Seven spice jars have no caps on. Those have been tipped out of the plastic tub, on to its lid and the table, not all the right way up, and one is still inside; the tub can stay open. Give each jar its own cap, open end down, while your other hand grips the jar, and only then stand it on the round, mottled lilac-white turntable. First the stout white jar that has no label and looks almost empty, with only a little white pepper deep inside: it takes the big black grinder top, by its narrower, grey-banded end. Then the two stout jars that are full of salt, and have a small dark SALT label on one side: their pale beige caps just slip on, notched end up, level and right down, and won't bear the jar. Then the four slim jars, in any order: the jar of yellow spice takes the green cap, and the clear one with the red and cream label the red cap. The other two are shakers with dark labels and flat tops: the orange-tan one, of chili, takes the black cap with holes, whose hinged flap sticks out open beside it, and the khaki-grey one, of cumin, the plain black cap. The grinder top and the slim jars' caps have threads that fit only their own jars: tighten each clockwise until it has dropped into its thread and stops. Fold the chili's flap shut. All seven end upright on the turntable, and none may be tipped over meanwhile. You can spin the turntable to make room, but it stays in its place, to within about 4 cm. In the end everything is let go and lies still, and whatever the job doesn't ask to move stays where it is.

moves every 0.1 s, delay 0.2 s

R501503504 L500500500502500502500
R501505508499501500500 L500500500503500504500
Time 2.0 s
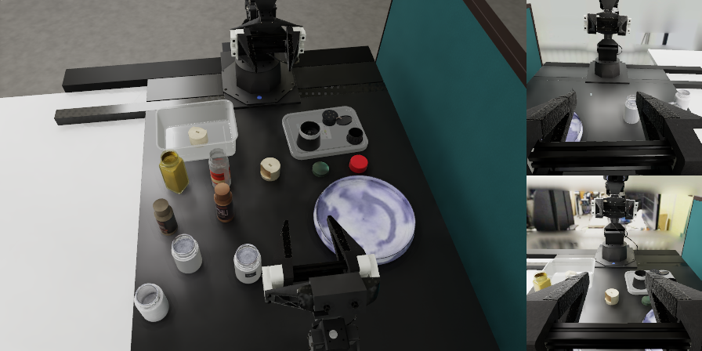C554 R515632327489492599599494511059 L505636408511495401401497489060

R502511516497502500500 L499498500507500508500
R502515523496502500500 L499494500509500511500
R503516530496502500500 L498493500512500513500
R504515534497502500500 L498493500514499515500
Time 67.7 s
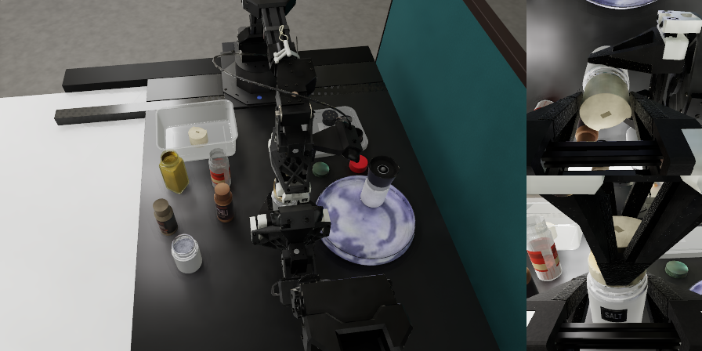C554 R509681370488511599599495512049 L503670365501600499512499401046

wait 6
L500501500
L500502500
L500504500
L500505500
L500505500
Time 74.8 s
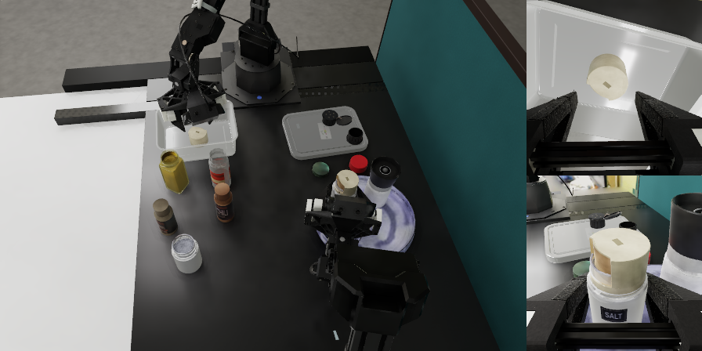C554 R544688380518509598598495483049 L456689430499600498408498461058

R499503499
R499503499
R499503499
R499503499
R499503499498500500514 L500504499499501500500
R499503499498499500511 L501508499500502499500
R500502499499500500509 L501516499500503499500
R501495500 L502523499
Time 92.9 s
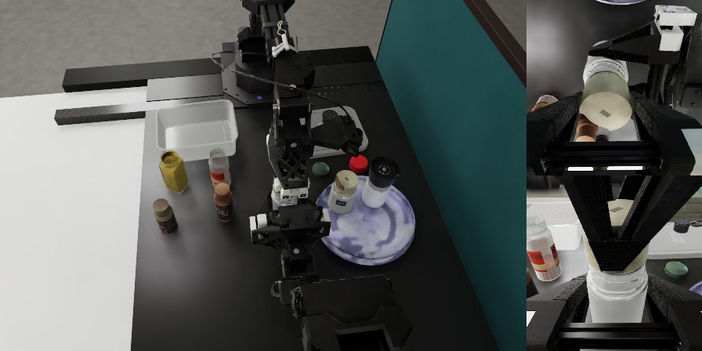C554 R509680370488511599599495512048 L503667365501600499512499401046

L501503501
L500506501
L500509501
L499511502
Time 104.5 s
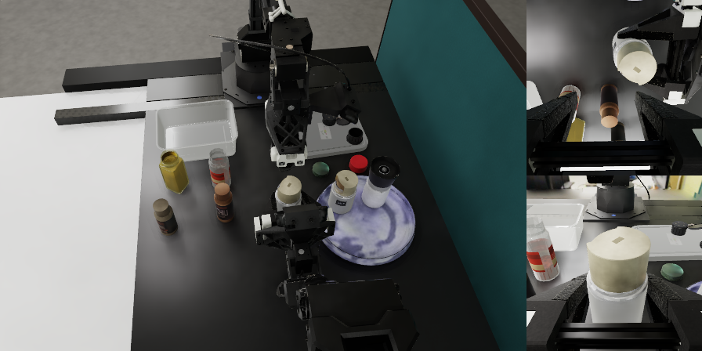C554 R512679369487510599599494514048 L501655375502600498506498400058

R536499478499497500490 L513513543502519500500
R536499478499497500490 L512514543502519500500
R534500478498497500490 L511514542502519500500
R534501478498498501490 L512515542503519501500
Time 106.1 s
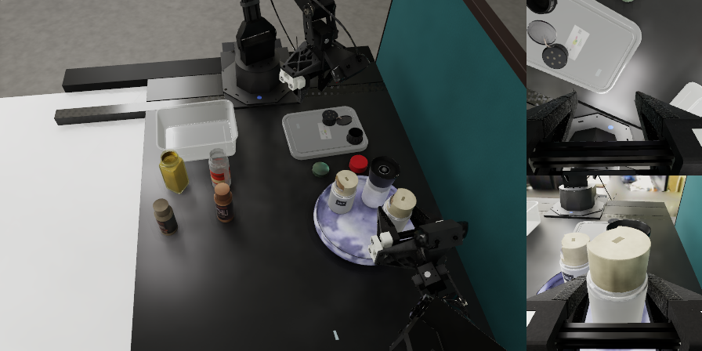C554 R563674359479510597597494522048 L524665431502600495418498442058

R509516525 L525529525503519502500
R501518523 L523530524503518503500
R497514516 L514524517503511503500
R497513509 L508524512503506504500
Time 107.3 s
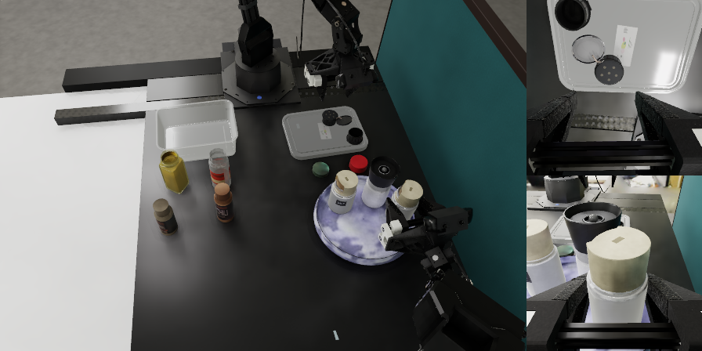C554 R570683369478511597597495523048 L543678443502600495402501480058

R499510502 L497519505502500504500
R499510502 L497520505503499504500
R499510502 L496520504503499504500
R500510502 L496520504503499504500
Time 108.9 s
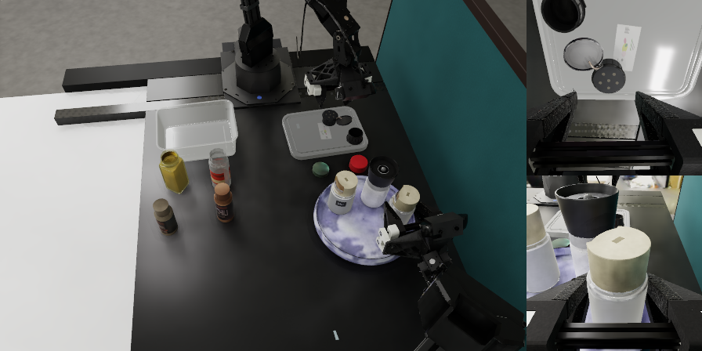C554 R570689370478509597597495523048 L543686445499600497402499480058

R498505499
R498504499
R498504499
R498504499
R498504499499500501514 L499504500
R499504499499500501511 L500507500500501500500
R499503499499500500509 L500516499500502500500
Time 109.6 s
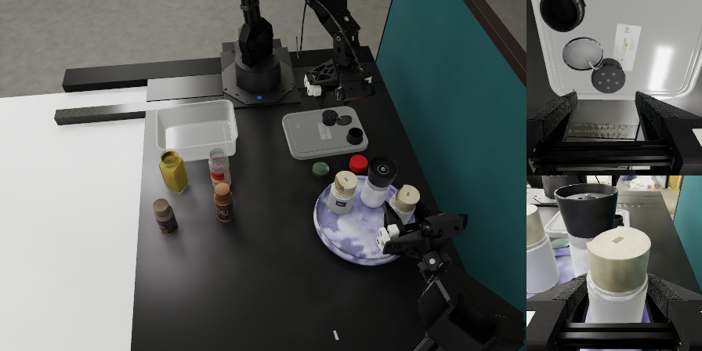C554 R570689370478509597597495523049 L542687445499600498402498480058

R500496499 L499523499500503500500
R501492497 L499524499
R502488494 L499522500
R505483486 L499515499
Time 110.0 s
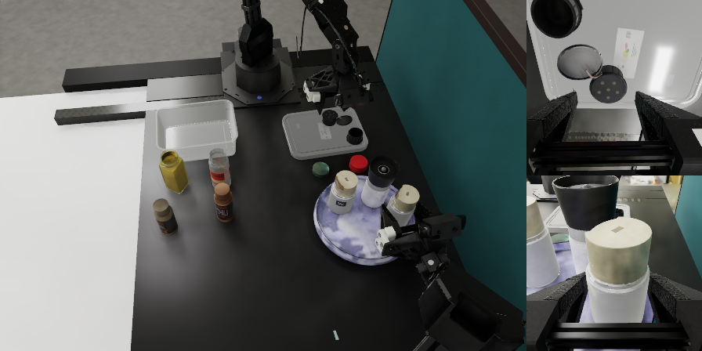C554 R570691370478511597597496523058 L542691445499600498402498480058

R509478478 L499509500
R510478470 L499504499
R509478466 L499502500
R499482469
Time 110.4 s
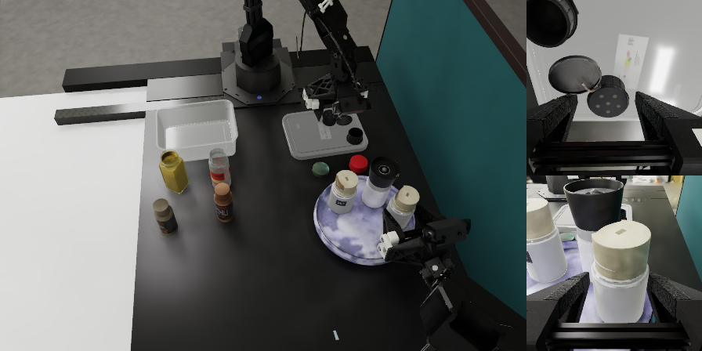C554 R570688365477512597597496524058 L542697445499600498402498481058

R491485473
R476488480
R468491485
R462493488501499500500 L499500500500501500460
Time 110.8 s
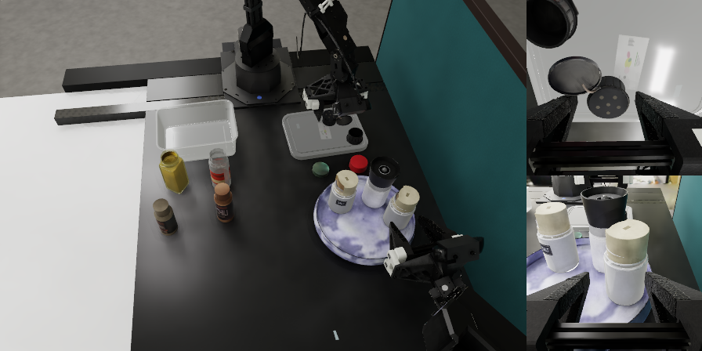C554 R569684355478511597597496523058 L543698445499600498402498481058

R459494490 L499500500500501500460
R458494491 L500499499500501500460
R459495491502498500500 L500498499500501500466
R458495493 L499490499500500500466
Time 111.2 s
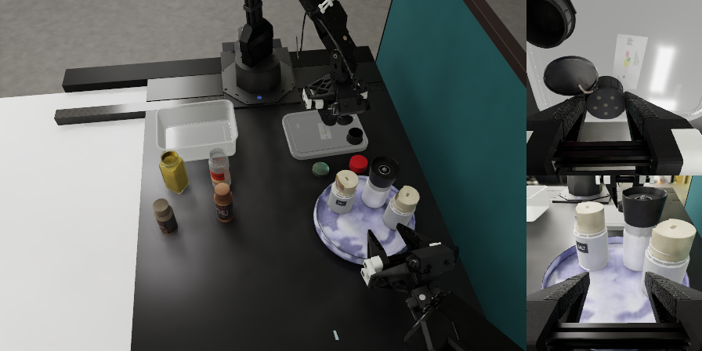C554 R557683350477512597597496524058 L542698445499600498402498482035

R459495496501498500500 L499482499500500499466
R458496499501497500500 L496472494499497499490
R459497502501497500500 L493465490498493499490
R459498503 L485467484498488498490
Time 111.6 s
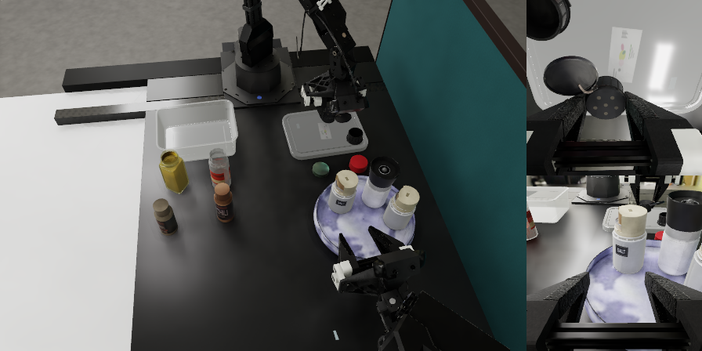C554 R542682348474511596596496526058 L541695446497600499402497481035

R459497504501498500500 L477472480499485498490
R459498504500497500500 L472477477499483499490
R459498504 L470480477499483499490
R460498504500498500500 L470481478499482499490
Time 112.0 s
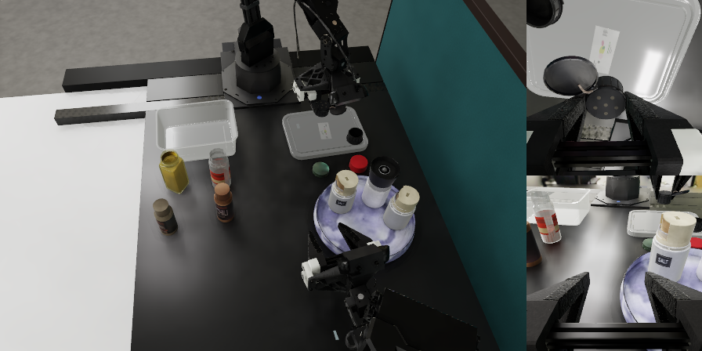C554 R527682350471511595595495530058 L533686442498600499406498466035

R459498504501498500500 L470480477498482499490
R460498503501498501500 L470480477498482499490
R460499503 L469480476498482499490
R460500504500498500500 L469481476499482499490
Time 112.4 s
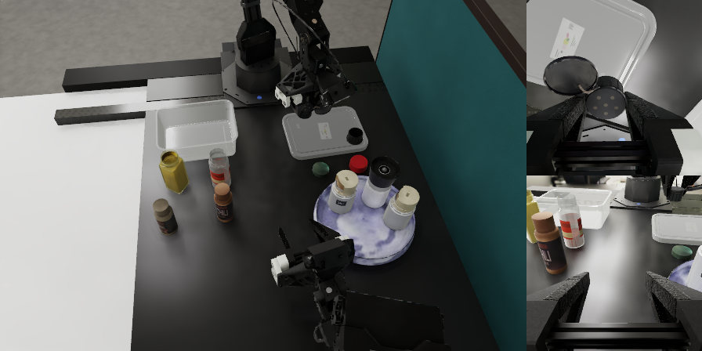C554 R512682352468511594594495533058 L520681435498600499417498444035

R460501504 L469481476499483499490
R460500506 L471483474499483499490
R459499508 L473485471499483499490
R466500510501499501500 L476488468499483499490
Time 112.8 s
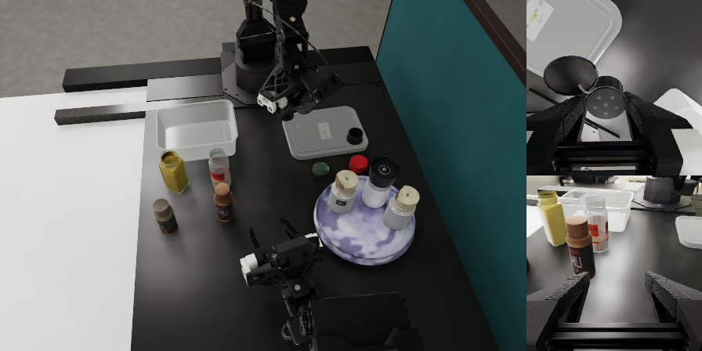C554 R498682352465512593593495535058 L507676427499600499433498426035

R473501512 L479490465499484499490
R484501511 L480491463499484499490
R489500509 L481491462499483499490
R492500507 L481491462498482499490
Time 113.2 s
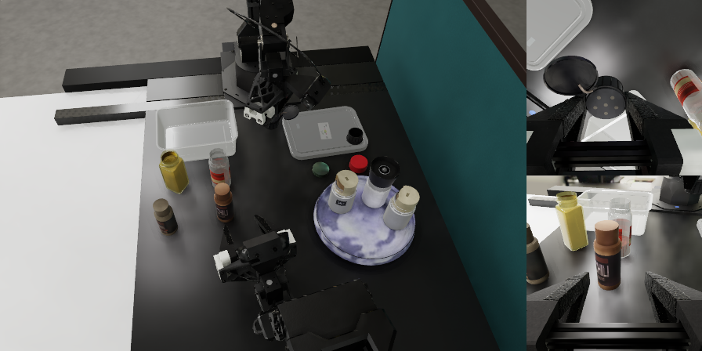C554 R487683355464512593593495537058 L497673416500600499451499413035

R494500507 L481491462498482499490
R495500507 L481491462499482499490
R494500508 L481491462499481500490
R494500508 L481491462499480500490
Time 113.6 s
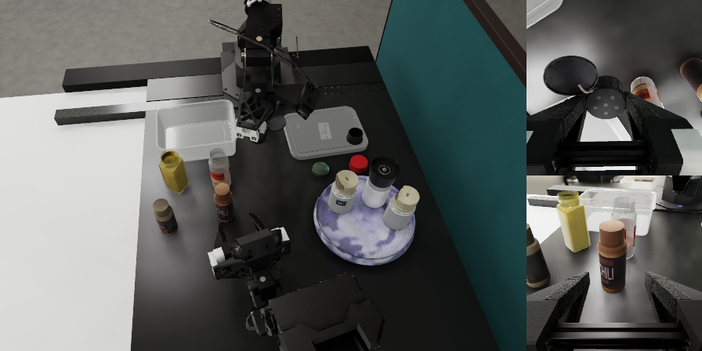C554 R484684357465512593593496536058 L489671403501600499472500404035

R494500508 L480491462498480499490
R494499508 L480491463498480499490
R494500509 L480490464498481499490
R495499507 L487491475499487500490
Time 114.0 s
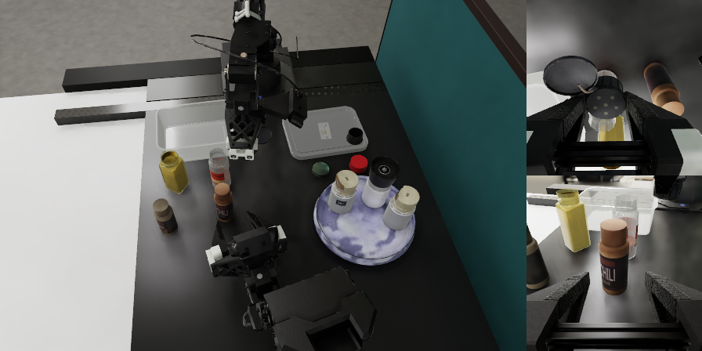C554 R483686358465512593593496536058 L481670389501600500498500400035

R496498507 L490491479499489500490
R496499507 L491490479498488499490
R497499506 L493491484498491499490
R497497504 L494492489498495500490
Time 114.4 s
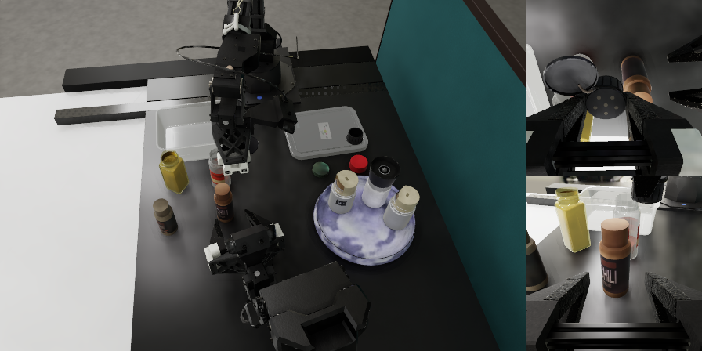C554 R482687360465512593593496536058 L476670380501600501516501401035

R498496503 L496491490498496500490
R498495503 L497491490498496500490
R497495503 L496491491498495500490
R497495503 L496491491498495500490
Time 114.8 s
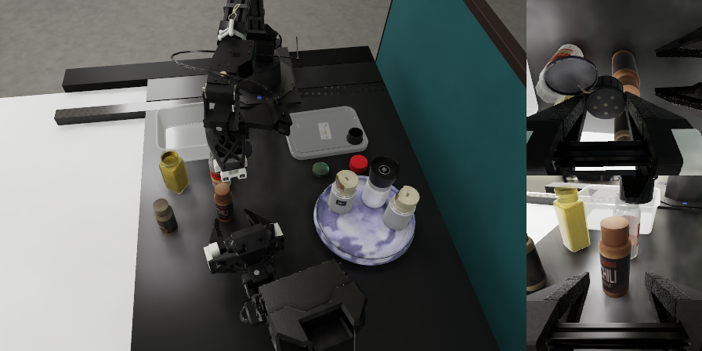C554 R482687361465512593593496536058 L474669376501600501523501403035

R498496502 L495491491498495500490
R500498501 L495491491498496499490
L496491491498496499490
L496491491498495500490
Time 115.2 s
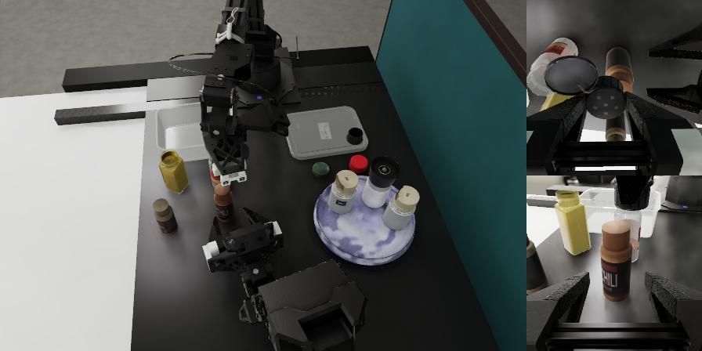C554 R481686361464511593593495536058 L473669373501600501529501404035

L496491490498495500490
L497491492498496500490
L497490493498497500490
L497490493498497500490
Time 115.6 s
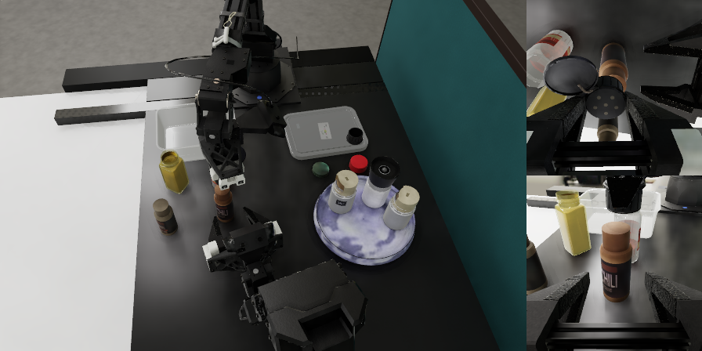C554 R481686361464511593593495536058 L472669371501600501533501406035

L498491495
L499492496
L499491497
L499491498
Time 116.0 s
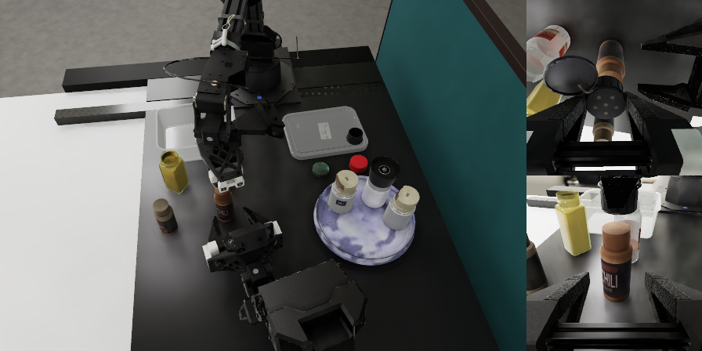C554 R481686361464511593593495536058 L471669369501600502536501407035

L499491498
L499491498
L499492498
L500493499
L501495500
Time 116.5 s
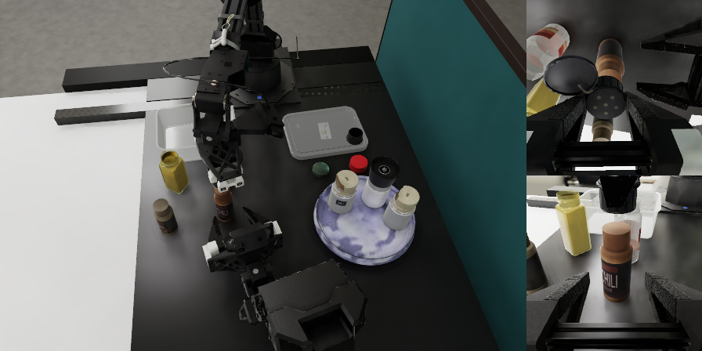C554 R481686361464511593593495536058 L471668369501600501536501407035

L501495500
L501496500
L501497499
hold
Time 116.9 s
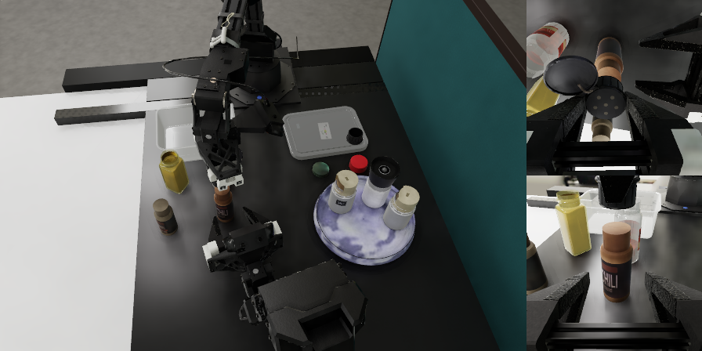C554 R481686361464511593593495536058 L471667369501600500536500407035

hold
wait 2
R499503504
R497505507
R495510513
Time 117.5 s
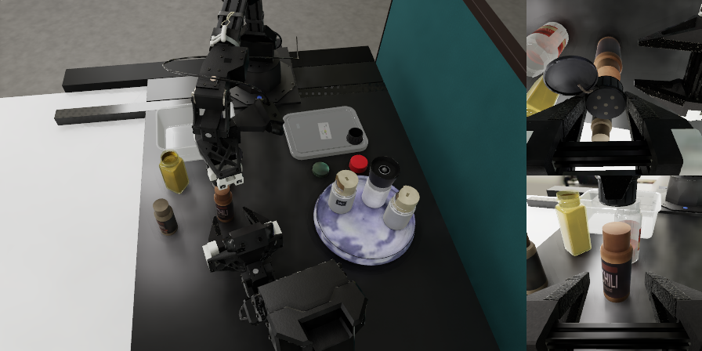C554 R481686361464511593593495536058 L471667369501600500536499407035

R492513518
R493511516
R496508511
R497506508
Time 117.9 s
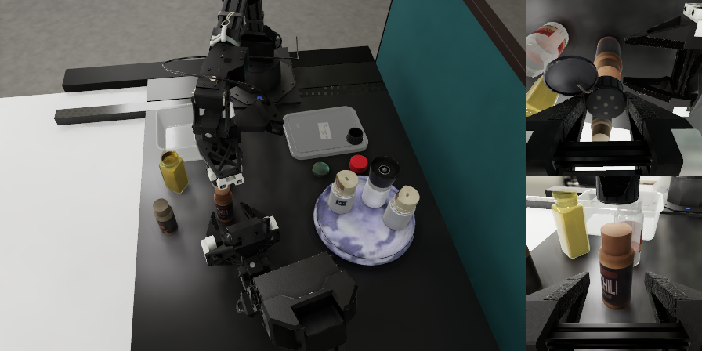C554 R480688365464510593593495536058 L471667369501600500536499407035

R497506507
R497506508
R497505507
R498505507
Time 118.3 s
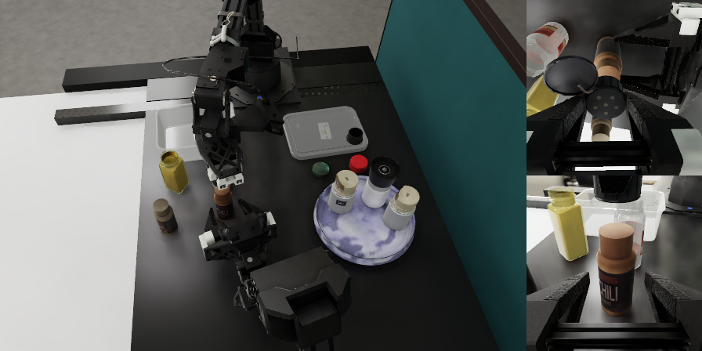C554 R478689369464510593593495536058 L471667369501600500536499407035

R497505507
R497505508
R497505508
R497504508 L500503500
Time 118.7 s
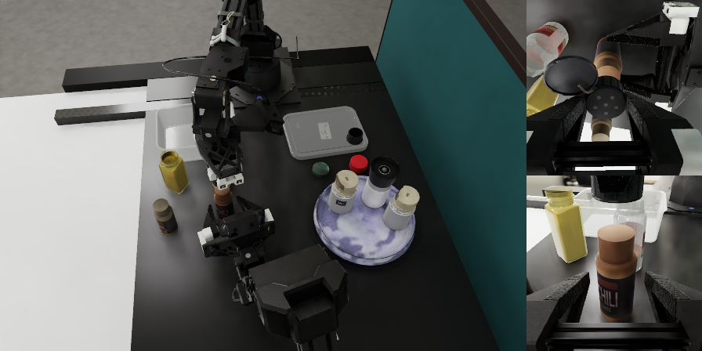C554 R477690371464510593593495536058 L471667369501600500536499407035

R497504508 L500504500
R498503506 L500506499
R499503503 L500508500
R500503501499500499460 L500510501
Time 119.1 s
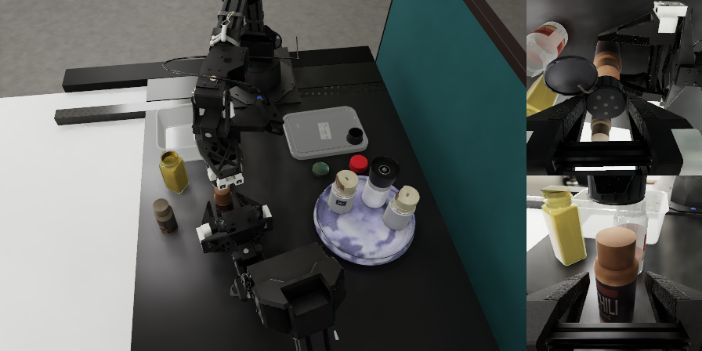C554 R476691374464510593593495536058 L471667368501600499536499407035

R500503501499500499460 L501511502
R500502501499500500460 L500512503
R499502500500500500465 L501513503
R499502500500500500465 L501512503
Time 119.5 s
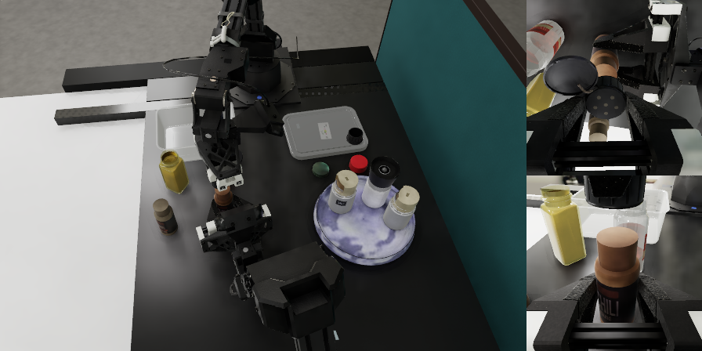C554 R476691374464511593593495536035 L471667368501600498536498407035

R500502500500500500465 L500510503
R500502500 L500510503
L501509503
L500509503
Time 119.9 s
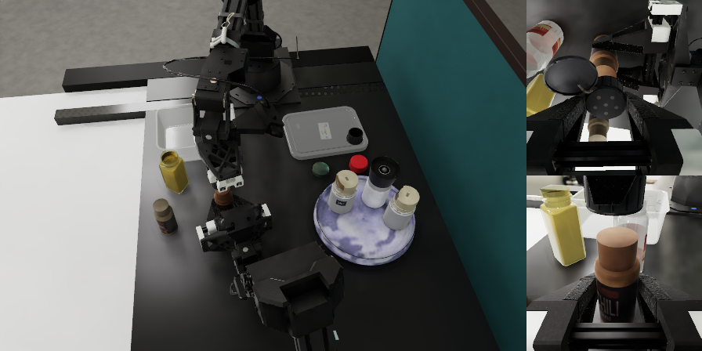C554 R476691374464510593593495536035 L471668368501600498536498407035

R500502500 L501509503
L500508503
L500506501
R501502499 L500504501
L500502500
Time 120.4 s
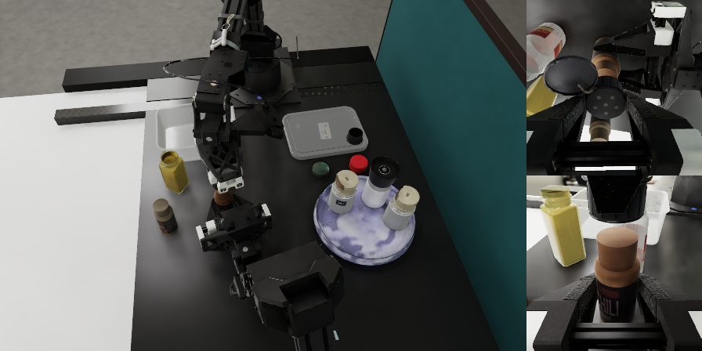C554 R476691374464510593593495536035 L471669368501600499536499407035

hold
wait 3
R500501499499500500505 L500501500
L500502501
L500506501
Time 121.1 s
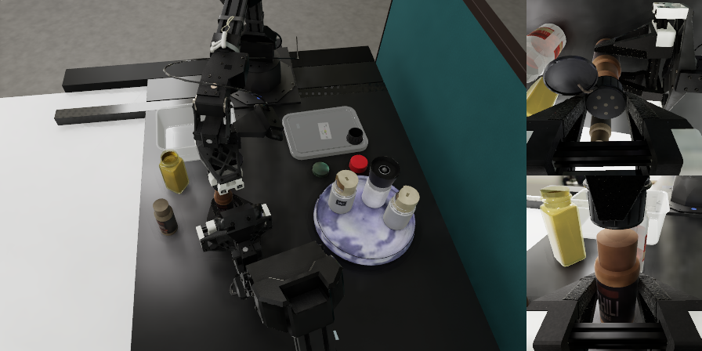C554 R476691374464510593593495536036 L471670368501600500536499407035

L500510501
L500513500
L500515500
L500517501
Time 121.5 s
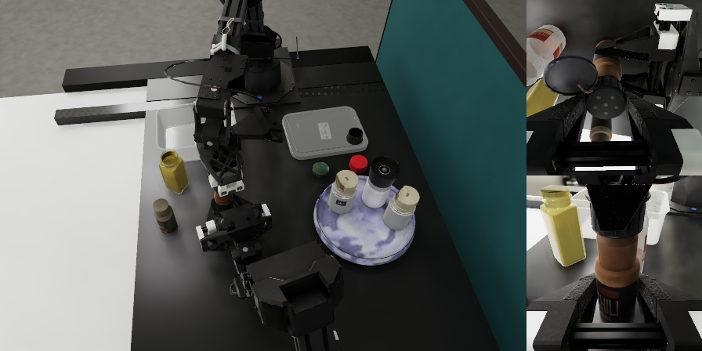C554 R476691374464510593593495536036 L471672369501600500536499407035

L500518501
L500516501
L501514502
L501512502
